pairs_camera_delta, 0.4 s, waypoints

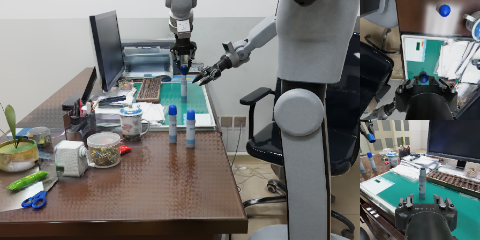R 80 -172 1643, -76 57 -32, -54 -28 79, 55. L 16 -184 1301, 5 63 77, -100 10 -2, 27. Camera 488, -1 -94 -34

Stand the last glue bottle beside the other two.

R: position x=-47 y=+15 z=-30 rotation rx=+0.0 ry=-0.4 rz=+0.1 grip=+1 | L: position x=+0 y=+1 z=+0 rotation rx=-1.7 ry=-23.4 rz=-28.7 grip=-27
